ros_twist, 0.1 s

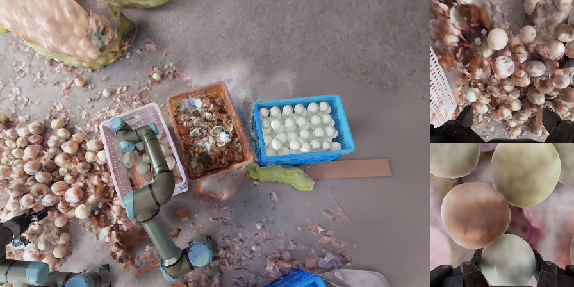R 718 -67 29, -15 -13 -98, -55 84 -3, 60. L 374 360 419, 46 -1 -89, 0 100 -1, 88. Camera 110 -401 1612, 30 -9 -95, -25 -97 1

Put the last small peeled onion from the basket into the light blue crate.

right_twist: {linear: {x: 0.004, y: 0.031, z: 0.093}, angular: {x: 0.00, y: 0.00, z: 0.00}}
right_gripper: {position: 0.020}
left_twist: {linear: {x: 0.000, y: 0.000, z: 0.000}, angular: {x: 0.00, y: 0.00, z: 0.00}}
left_gripper: {position: 0.088}
